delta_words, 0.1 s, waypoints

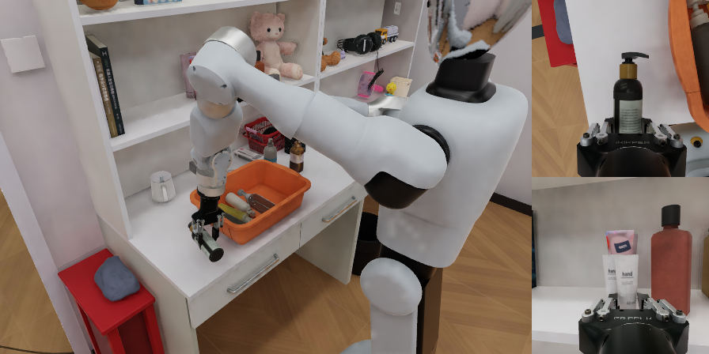R -159 438 1303, -83 2 56, 56 4 83, 31. L -171 741 823, -11 99 -7, 80 13 58, 41. Camera 835, 0 53 85, 100 0 0

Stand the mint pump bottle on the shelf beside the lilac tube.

R tipaway 0 open 25 L left 2 up 9 away 7 tipaway 0 close 18
